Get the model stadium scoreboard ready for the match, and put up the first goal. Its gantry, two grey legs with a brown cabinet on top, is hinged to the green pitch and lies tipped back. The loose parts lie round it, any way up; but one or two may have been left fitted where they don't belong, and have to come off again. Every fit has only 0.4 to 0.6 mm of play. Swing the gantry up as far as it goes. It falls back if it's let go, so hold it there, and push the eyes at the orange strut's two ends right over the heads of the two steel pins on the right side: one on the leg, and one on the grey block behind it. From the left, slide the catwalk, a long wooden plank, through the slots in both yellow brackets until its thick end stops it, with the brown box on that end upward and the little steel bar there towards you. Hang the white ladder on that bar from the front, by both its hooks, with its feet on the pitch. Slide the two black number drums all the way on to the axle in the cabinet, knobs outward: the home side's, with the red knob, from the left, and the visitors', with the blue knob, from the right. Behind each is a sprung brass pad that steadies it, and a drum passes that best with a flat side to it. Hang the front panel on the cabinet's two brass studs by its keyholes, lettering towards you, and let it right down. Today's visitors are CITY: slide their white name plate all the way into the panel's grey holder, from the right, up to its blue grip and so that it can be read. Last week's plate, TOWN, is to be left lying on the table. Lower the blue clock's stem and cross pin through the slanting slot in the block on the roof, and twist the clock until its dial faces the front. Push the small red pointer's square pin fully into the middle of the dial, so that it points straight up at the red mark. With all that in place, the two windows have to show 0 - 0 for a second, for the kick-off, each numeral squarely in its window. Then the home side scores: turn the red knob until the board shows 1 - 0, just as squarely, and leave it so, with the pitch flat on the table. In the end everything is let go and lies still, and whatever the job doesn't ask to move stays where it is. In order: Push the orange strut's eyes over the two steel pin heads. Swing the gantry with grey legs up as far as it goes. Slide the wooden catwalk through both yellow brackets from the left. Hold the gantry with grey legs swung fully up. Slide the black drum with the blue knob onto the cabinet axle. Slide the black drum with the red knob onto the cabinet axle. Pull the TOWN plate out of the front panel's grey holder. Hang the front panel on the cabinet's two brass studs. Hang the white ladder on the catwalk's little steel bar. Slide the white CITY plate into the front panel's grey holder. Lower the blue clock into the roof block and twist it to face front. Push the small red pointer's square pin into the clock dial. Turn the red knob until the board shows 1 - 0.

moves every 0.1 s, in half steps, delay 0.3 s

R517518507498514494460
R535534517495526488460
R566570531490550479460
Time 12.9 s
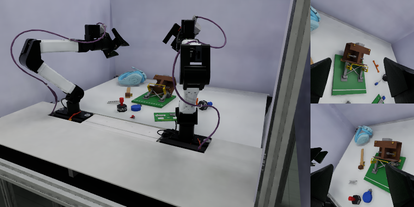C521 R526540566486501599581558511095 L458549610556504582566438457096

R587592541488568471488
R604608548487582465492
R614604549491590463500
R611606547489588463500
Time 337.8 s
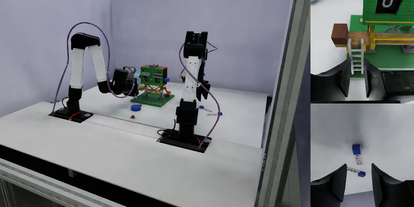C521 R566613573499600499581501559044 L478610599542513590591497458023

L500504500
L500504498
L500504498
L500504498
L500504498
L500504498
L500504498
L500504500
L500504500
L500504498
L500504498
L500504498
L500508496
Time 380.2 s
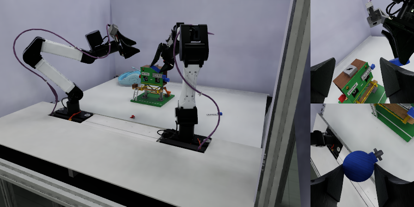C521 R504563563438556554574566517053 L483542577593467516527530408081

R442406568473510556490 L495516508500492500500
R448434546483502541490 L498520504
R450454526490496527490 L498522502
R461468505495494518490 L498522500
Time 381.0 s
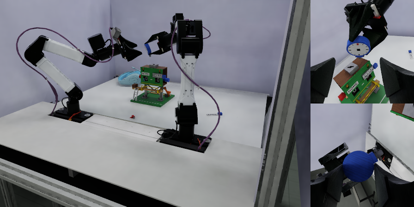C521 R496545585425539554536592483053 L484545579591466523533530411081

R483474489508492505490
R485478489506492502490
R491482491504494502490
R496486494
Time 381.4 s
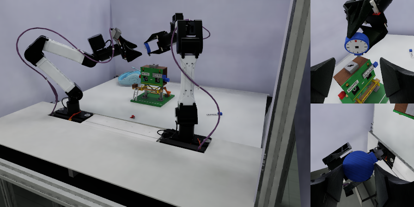C521 R495544585425538554534592483053 L483545579591467523534530411081

R500498496
R502506496
R502506498
R502506498
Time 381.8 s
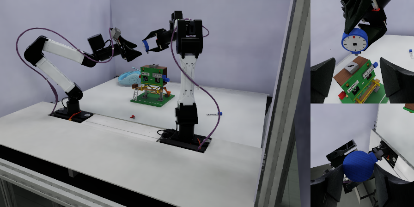C521 R493541584422535552533593487053 L483545579591466523534530411081

R502506498
R502506498
R502506498
R502506498
R502506498
R502504498
R502504498
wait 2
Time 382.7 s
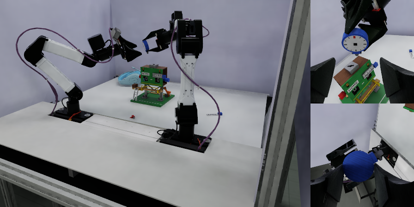C521 R493541584422535552533593487053 L483545579591466523534530411081

hold
L508496505
L517494507498500502500
L525488510
L529478512
L525464510
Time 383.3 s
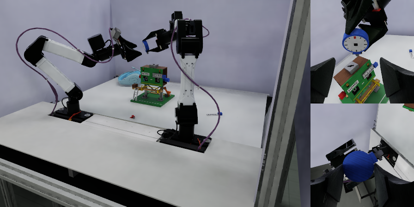C521 R493541584422535552533593486053 L483545579591466523534530411081

L519460508500500494500
L516466505
L516470505
L516468505500500494500
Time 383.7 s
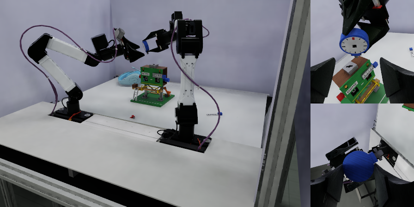C521 R493541584422536552533593486053 L487546580592469524533530410081

L516466505500500494500
L516464505501500492500
L516464505501500492500
L516464505501500492500
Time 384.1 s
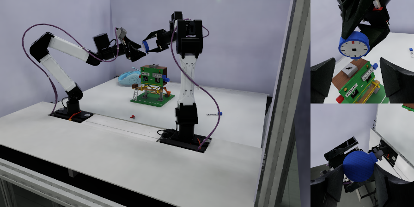C521 R493541584422536552533593486053 L489546581593470523532530410081

L516466505500500494500
L514464505500500494500
L516464505500500494500
L512470505500500494500
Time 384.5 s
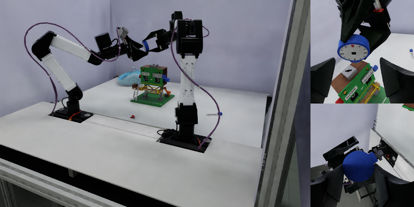C521 R493541584422535552533593486053 L491546581593470523532530410081

L510474505
L506474502
L504472502500498494500
L504472502500498494500
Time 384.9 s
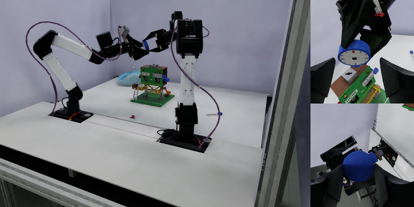C521 R493541584422535552533593486053 L493544582593470523532530410081

L504472504500498494500
L502476506500498494500
L502486506
L500496504
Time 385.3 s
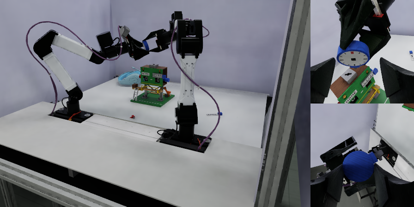C521 R493541584422535552533593486053 L493543581592469522532530410081

L500500504
hold
hold
hold
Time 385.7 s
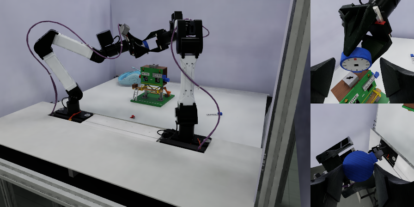C521 R493541584422536552533593486053 L493541582592467523533530410081

L500500502498500500460
L500500500500500500460
L500500500500500500467
L500500500500500500485
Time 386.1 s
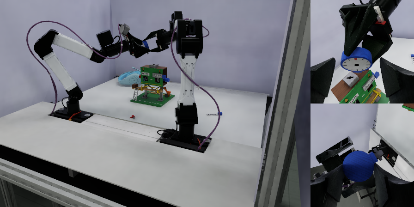C521 R493541584422536552533593486053 L493541582592467523533529410077

L500500500500500500485
L500500500500500500485
hold
hold
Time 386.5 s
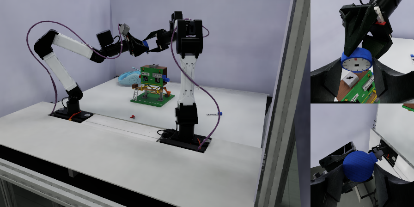C521 R493541584422536552533593486053 L493541582592467523533529410053

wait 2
R500500500502500500518
R500500500502500500518
R500500500500500500516
hold
R500496502
R500496502
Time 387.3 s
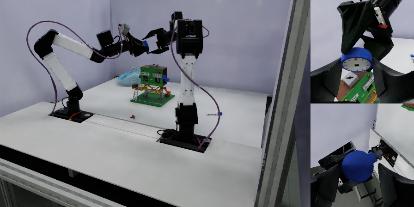C521 R493542584422536552533593486069 L493541582592467523533529410053

R500496502
R517490491
R533482483
R550476472500504500520
R561472463498506502520
R564480475491524509515
R563496491485540515500
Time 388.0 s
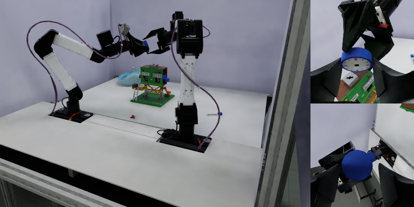C521 R496541583423536553534593486072 L493541582592467523533529410053

R569516510474560522500 L511516515487504509490
R582526531470576526500 L520532528476510518490
R587522545472582526500 L539550563457512533490
R588518549474582526500 L551570588442516544490
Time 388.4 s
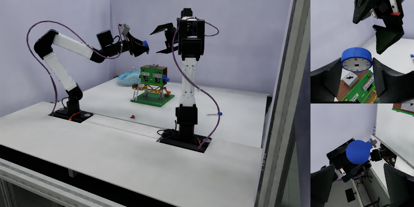C521 R506538579430535562530594481090 L494541582592467523533529410053

R573510544480568522500 L555560595445516540490
R559508537484556519500 L549548586451514532490
R542508527489538513500 L532544549466514523490
R529508518493524509500 L520538522479512514490
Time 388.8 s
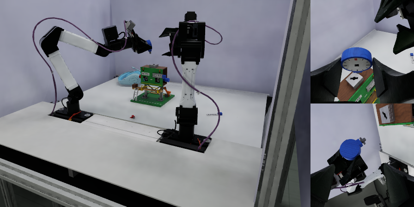C521 R516541582451538578511592462090 L499542595594480528532517407053

R519508514496514506500 L508544499487510509490
R513508509498510504500 L503546492491508507490
R511506509498508504500 L500554494493506507490
R509506507498506504500 L498566494493506509490
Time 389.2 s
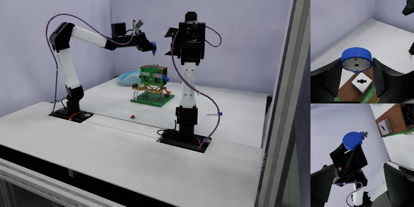C521 R521541585462539584500590457090 L504546605596493528529504404053

R507506507498504504500 L498564494493506509490
R506504504 L498552496493506507490
R504504504 L496534496496506506490
R500504502 L496526496498504504490
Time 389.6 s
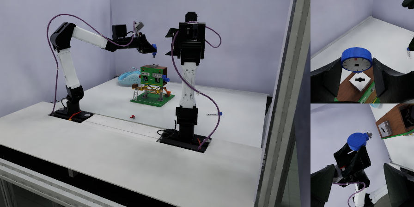C521 R522542585464539585498590457090 L504550605596495527528503404053

R500504502 L496526496
R500504502 L496526496
R500504502 L496524496
R500504502 L496516498
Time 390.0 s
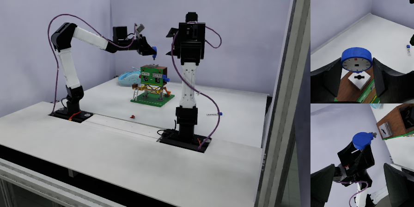C521 R522542586465539585496590457090 L505552605596497527527502404054

R500504502 L498508498
R498504502
R498504502
hold
